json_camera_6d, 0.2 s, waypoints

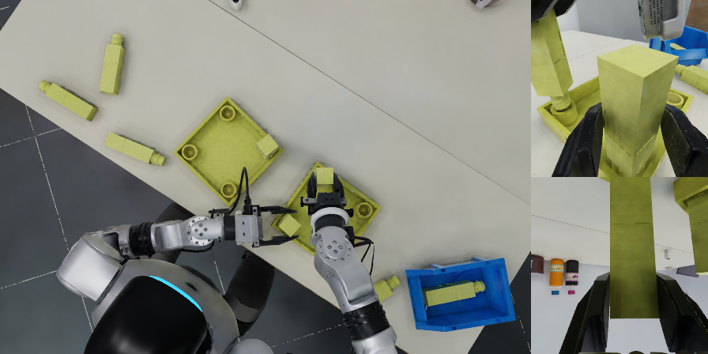R 106 1 901, 0 -73 69, -100 -1 -2, 31. L 51 92 958, 99 -5 10, 5 100 -5, 42. Camera 1043, 0 -5 -100
{"right": {"position": [0.106, 0.001, 0.901], "rotation": [-0.020, 0.687, 0.727, -1.000, -0.012, -0.016], "gripper": 0.031}, "left": {"position": [0.051, 0.092, 0.958], "rotation": [0.097, -0.056, -0.994, 0.051, 0.997, -0.052], "gripper": 0.042}}

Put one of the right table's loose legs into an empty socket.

{"right": {"position": [0.110, 0.001, 0.913], "rotation": [-0.021, 0.678, 0.735, -1.000, -0.016, -0.014], "gripper": 0.000}, "left": {"position": [0.052, 0.092, 0.958], "rotation": [0.105, -0.054, -0.993, 0.036, 0.998, -0.051], "gripper": 0.000}}
